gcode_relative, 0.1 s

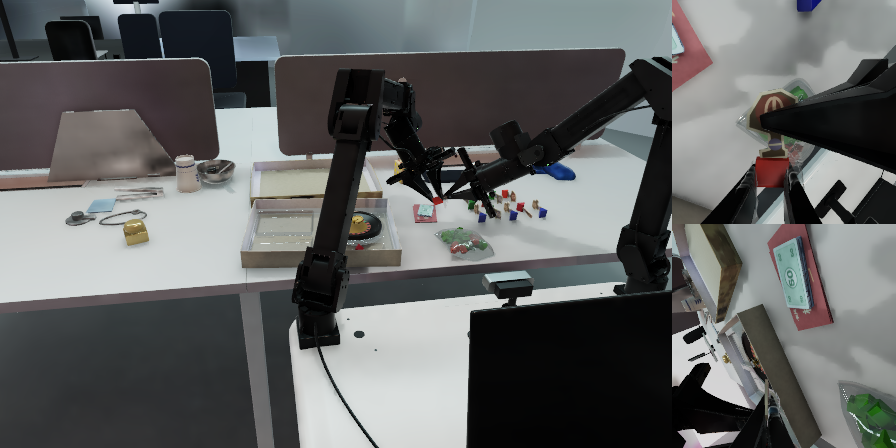R 322 -34 85, 35 75 -56, -47 -38 -80, 2. L 305 -1 96, -35 -46 -82, -46 -67 58, 20. Camera -619 366 559, 87 -13 -48, -15 -99 0

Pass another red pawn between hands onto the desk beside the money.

T1 G91 G1 X-1.9 Y1.2 Z0.0 A0.5 B0.1 C0.7 S0.0
T2 G91 G1 X0.0 Y0.0 Z0.0 A0.0 B0.0 C0.0 S8.4
